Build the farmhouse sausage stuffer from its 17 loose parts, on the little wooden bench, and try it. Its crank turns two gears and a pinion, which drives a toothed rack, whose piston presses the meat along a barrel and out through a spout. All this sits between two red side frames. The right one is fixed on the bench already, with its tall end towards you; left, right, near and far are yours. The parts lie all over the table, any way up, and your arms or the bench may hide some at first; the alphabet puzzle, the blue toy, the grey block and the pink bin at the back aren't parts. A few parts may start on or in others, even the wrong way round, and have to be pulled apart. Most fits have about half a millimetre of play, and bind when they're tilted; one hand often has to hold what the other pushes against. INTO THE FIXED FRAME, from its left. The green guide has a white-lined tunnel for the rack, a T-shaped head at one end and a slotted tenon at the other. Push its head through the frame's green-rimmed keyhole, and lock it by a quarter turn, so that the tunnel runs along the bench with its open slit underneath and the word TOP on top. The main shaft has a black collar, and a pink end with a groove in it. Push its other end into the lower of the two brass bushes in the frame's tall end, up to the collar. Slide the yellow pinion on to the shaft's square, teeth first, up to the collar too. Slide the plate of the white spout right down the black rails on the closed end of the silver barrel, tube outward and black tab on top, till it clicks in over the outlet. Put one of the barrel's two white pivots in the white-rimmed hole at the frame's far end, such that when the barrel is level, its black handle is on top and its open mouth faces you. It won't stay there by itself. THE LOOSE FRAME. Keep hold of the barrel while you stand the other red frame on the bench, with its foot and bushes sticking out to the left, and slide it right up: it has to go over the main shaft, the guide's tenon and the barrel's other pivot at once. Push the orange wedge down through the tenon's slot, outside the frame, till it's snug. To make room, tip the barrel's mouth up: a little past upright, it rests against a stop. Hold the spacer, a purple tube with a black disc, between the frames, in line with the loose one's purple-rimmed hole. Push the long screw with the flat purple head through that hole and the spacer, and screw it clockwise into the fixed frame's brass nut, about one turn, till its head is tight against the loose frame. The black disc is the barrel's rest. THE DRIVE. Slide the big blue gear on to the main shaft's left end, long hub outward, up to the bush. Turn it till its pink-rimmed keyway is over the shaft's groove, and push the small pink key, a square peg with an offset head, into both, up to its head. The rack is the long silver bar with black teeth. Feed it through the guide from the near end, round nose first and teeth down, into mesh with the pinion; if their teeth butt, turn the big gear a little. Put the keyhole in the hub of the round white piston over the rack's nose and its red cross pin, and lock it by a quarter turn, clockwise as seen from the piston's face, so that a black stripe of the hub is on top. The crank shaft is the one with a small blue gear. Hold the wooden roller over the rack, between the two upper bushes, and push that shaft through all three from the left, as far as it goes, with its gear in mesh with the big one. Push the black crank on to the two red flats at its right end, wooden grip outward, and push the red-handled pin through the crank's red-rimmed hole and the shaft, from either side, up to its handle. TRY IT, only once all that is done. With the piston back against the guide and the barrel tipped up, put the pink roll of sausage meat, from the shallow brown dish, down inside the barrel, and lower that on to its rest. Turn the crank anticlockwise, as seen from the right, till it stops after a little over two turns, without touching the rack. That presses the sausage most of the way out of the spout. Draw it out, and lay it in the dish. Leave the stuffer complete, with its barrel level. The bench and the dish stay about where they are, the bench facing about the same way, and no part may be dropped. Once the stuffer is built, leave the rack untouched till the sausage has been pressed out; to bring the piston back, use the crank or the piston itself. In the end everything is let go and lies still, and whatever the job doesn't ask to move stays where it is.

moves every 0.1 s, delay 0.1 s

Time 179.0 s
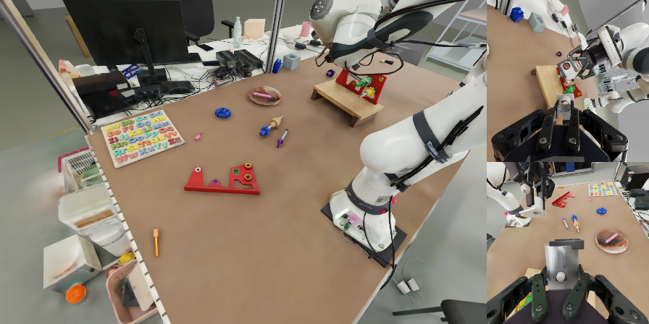C550 R635600503460579455434509574065e775516511 L620583470565553554562422502028e612501330

R480503482505504505490
R479496484504504504490
R478492485504504505490
R475485486503504504490
R473480489502504504490
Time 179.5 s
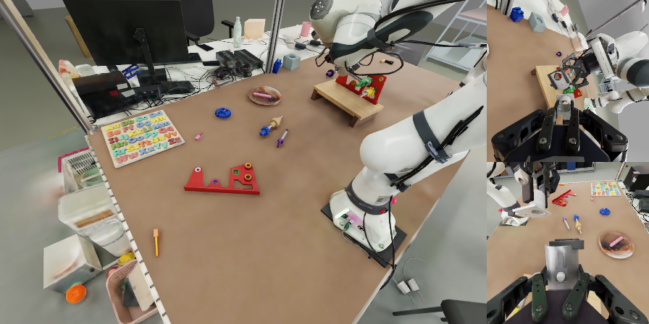C550 R631605494459580457433505574065e772518509 L620583470565553554562422502028e612501330

R472475491502505504490
R472474493501505504490
R477478496501504504490
R482483500501504503490
R486487503501504503490
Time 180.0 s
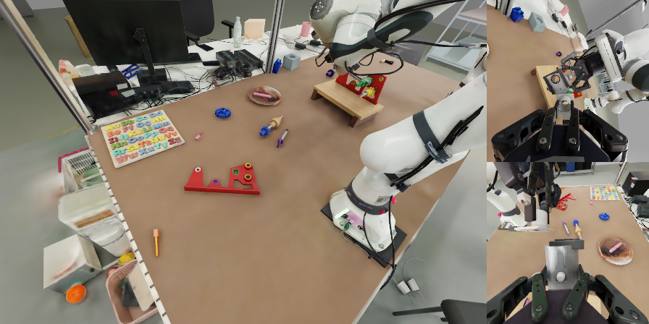C550 R626601489457580458433504574065e770519508 L620583470565553554562422502028e612501330

R488489505502504502490
R489488504502504502490
R490488504501503502490
R490487503501503502490
R491488503501503502490
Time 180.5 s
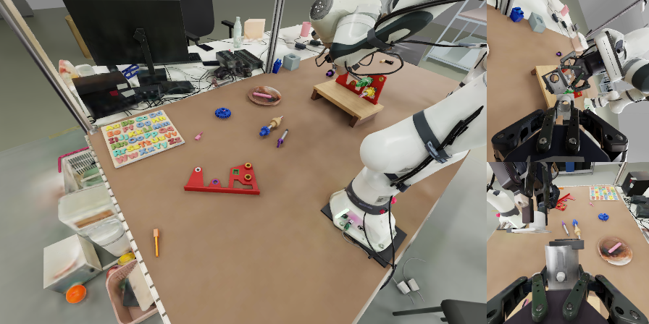C550 R625601489457580458434503575065e769520508 L620583470565553554562422502028e612501330

R491488503501503502490
R491488503501503502490
R491487503501503502490
R491487503501503502490
R492487503501503502490
R492488503501503502490
R492488503501503502490
R492488503501503502490
R492488503501503502490
R492488503501503502490
R493489502501503502490
R495492501501502502490
R497496501
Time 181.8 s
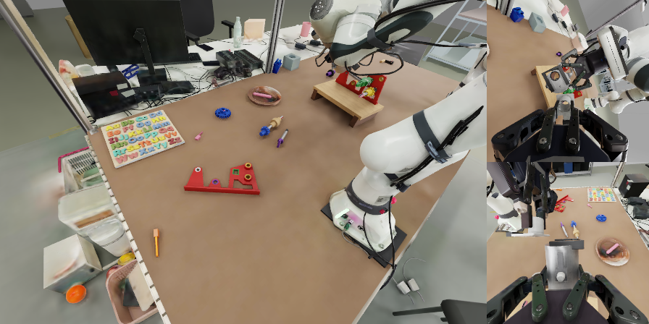C550 R623599490456580459435503576065e769520508 L620583470565553554563422502028e612501330

R498498501
R498499502
R498499502
R498499502
R498498502
R498498501
R498498501
R499499501
R499499501
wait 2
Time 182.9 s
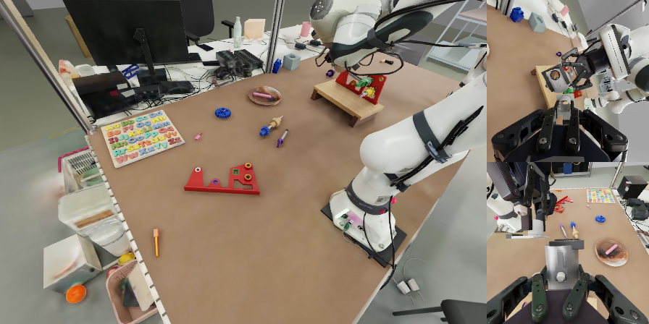C550 R623598490455579459435502576065e769520508 L620583470565554554563422502028e612501330

hold
hold
hold
R502501501
R502501501
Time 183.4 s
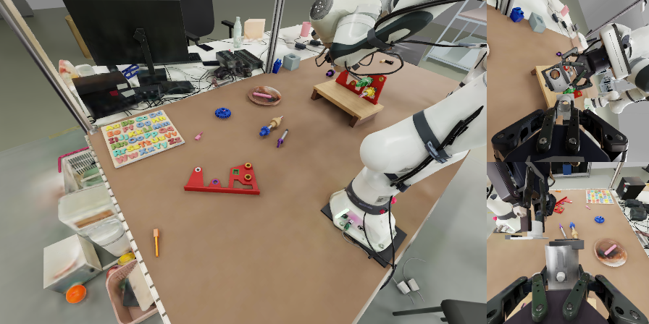C550 R622598490454579460435501576065e769520508 L620583470565554554563422502028e612501330

R502501500
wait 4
L500500502
L499501504
R501499500 L498501506500499499490
R501499500 L497501508
R501499500 L497502510
R501498500 L497502511
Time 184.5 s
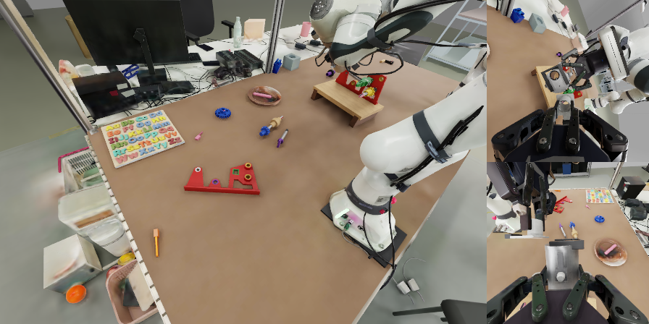C550 R622598490454579460435501576065e769520508 L620583470565554554563422502028e611501330

R501498500 L497503512500498499490
L497503511
L497502510
L497501510
L497500510
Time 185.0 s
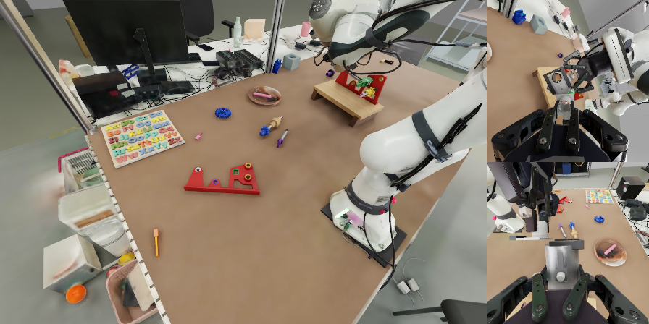C550 R622598490454579460436501576065e769520508 L619583472564554555563423503028e611501332

L497501510
L497501509
L496501509
L497501508
L498501507
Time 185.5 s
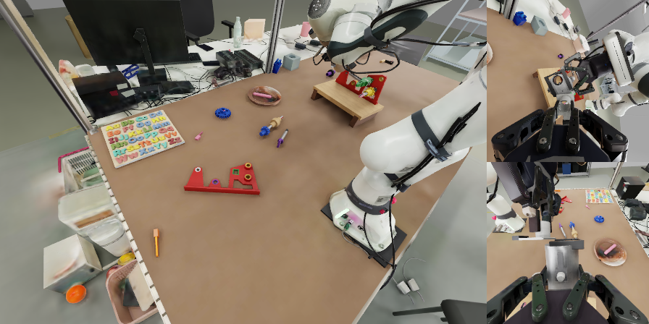C550 R623598490454579460436501577065e769520508 L618583473564554555563423503028e611501333

L499501506
L499501506
L500501505
L500500505
L501500504
L501500504
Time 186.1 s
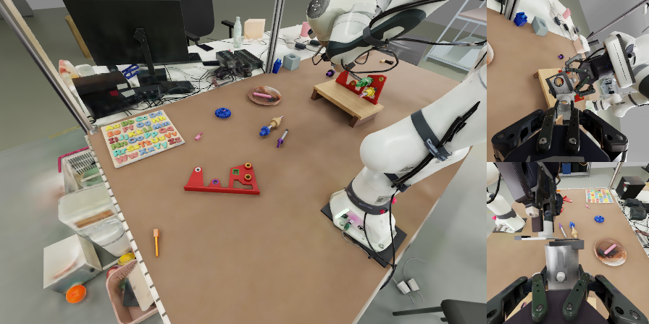C550 R623598490454579460436501577065e769520508 L617583474563554555563423503028e611501334

L501500504
L501500504
L501500504
L501500503
L501500502
hold
R500499498
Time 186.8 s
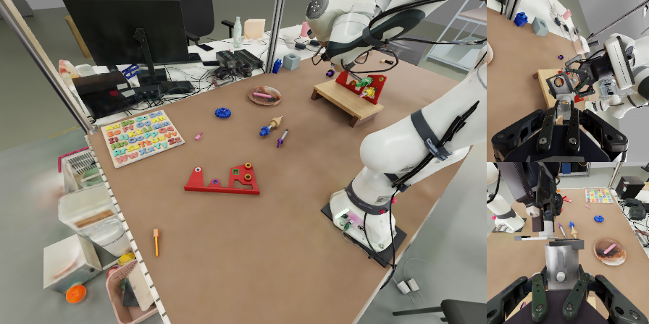C550 R623598491454580460436501577065e769520508 L617583475564553556562422504028e611501335

R500499498
R500499498
R500499498
R500500498
R500499498
R500499498
R500499498 L502501501
R500499498 L502501501
R500499498 L503501502
R500498498 L503501502
R499498498 L503501502
R499498498 L504502503
R499498497 L504502503501501500490
R499498497 L505503503
R499498496 L505503503
R499497496 L505503503
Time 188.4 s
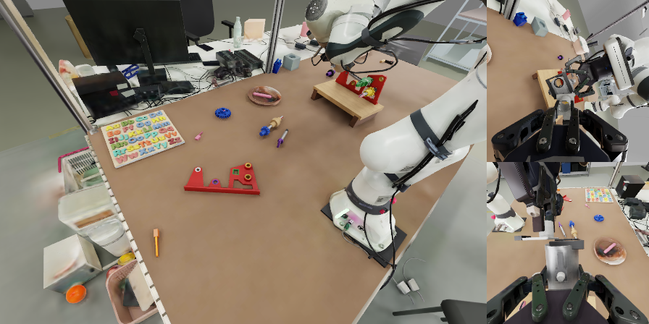C550 R623599491454580461436501577065e769520508 L617584476564553556562421503028e610501336

R499497496 L505502503
R499497495 L505502503
R499497495 L505502503
R499497495 L505502502
R498496495 L505502502
R498496495 L505501502
R498496495 L505501502
R498496495 L505501502
R498496495 L505502502
R498496495 L505502502
R498496495 L505502502
R498496495 L505502502
R498496495 L505502502
R498496495 L505502502
R498496495 L505503502
R498496495 L505503503
R498496495 L506503503
R498496495 L506503503
R498496495 L506504503
R498496495 L506504503500501500490
R498496495 L506504503
R498496494 L506505503
R498496494 L506504503
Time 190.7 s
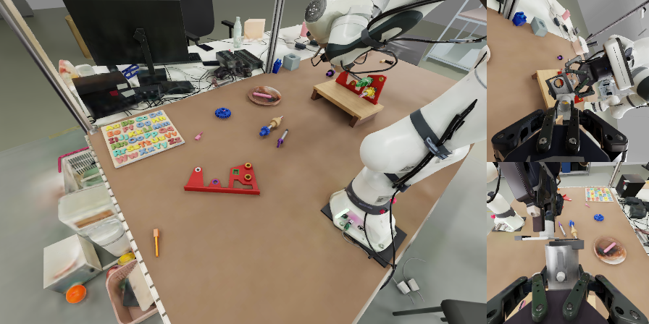C550 R623599492455580461436501577065e769520508 L618584476564552556561421503028e610501337

R498495494 L506504503
R497495494 L506504503
R497495494 L505505503
R497494494 L505505503
R497494494 L504506502
R497494493 L504506502
R497494493 L503507501
R497494493 L503508501
R497494493 L502508501
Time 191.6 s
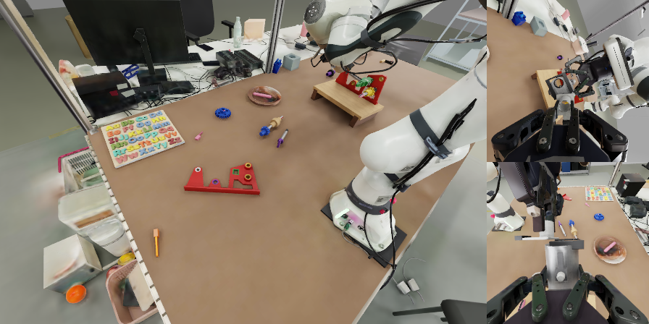C550 R624600492455580461436501577065e769520508 L618585477565552556561421503028e610501337

R497493493 L501508500
R496493493 L501508500
R496493493 L501507500
R496493493 L501507500
R496492493 L501507500
R496492493 L501507500
R496492493 L501507500
R496492493 L501507500
R496493493 L501507500
R496492493 L501507500
R496492493 L501506500
R496492493 L501506500
R496492493 L501506500
R496492493 L501506500
R496492493 L501505499500501500490
R496492493 L501503497
R496493493 L501502496501501499490
R496493493 L502501495
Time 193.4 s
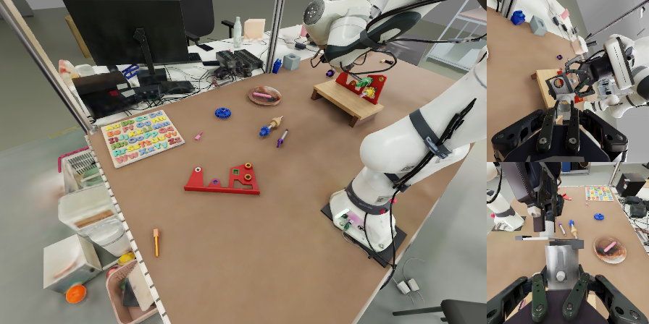C550 R624599492455580461436501577065e769520508 L618585476565551556560420502028e610501338

R496494493 L502500494501500499490
R496495493 L502500492
R496496493 L504501492
R496496493 L506501491501500500490
R496497494 L508502491
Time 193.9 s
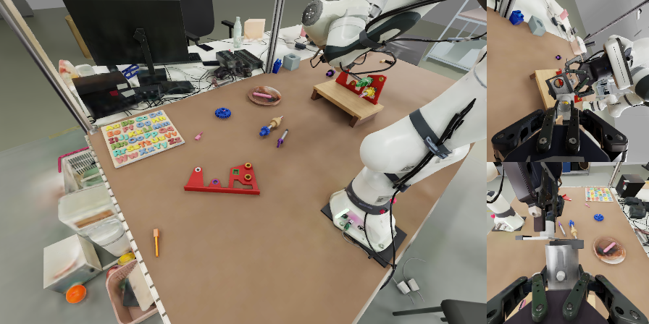C550 R624599492455580461436501577065e769519508 L618584476566550556559419501028e610501338

R497497494 L510503491
R496497494 L512503491
R496497494 L514504490
R496497494 L513503491
R495497494 L513503491
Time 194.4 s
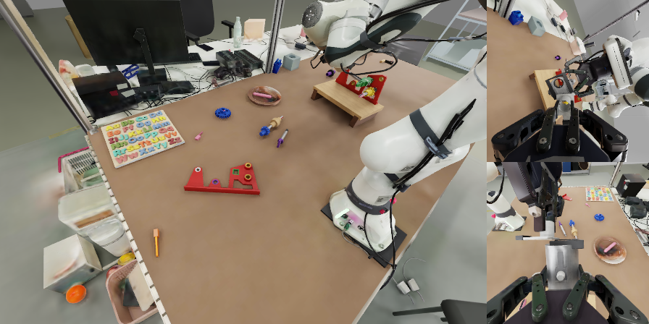C550 R624599492455580461436501577065e769519508 L618585476567549557559419501028e610501337

R495497495 L513503491
R495497495 L513504491
R495497495 L513504492
R495497495 L512504492
R495497495 L512504492
R495497495 L512504492
R495497495 L512504492
R495497495 L512504492
R495497495 L512504492
R495497495 L512504492
R495497495 L512504492
R495497495 L512504492
R495497495 L512504492
R495497495 L512504492
R495497495 L512504492
R495497495 L512504492
R495497495 L512504492
R495497495 L512504492
R495497495 L512504492
R495497495 L512504492
R495497495 L512504492
R495497495 L512504492
R495497495 L512504492
R495497495 L512504492
R495497495 L512504492
R495497495 L512504492
R495497495 L512504492
R495497495 L512504492
R495497495 L512503492
R495497495 L512503492
R495497495 L512504492
R495497495 L512504492
R495497495 L512504492
R495497495 L512504492
R495497495 L512504492
R495497495 L512504492
R495497495 L512504492
R495497495 L512504492
R495497495 L512504492
R495497495 L512504492
R495497495 L512504492
R495497495 L512504492
R495497495 L512504492
R495497495 L512504492
R495497495 L512504492
R495497495 L512504492
R495497495 L512504492
R495497495 L512503492
R495497495 L512504492
R495497495 L512504492
R495497495 L512504492
R495497495 L512504492
R495497495 L512504492
R495497495 L512504492
R495497495 L512504492
R495497495 L512504492
R495497495 L513502490501500501490
R495497495 L514500489
R495497495 L514500489
R494498496 L513500490
R494499496 L513501491
